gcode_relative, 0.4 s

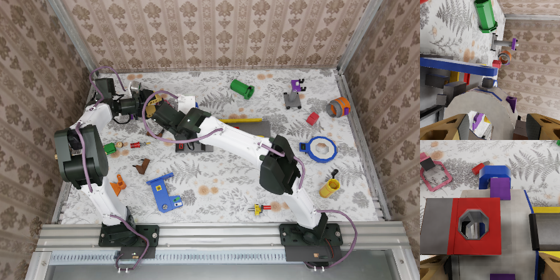R 352 95 177, 70 0 -71, 1 -100 0, 56. L 435 215 172, 35 -89 -30, 15 -26 95, 42. Camera -158 1 948, 49 3 -87, 0 -100 -3

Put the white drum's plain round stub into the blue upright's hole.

T1 G91 G1 X3.1 Y0.6 Z-1.8 A0.0 B0.0 C0.0 S15.4
T2 G91 G1 X0.0 Y0.0 Z0.0 A0.0 B0.0 C0.0 S41.4
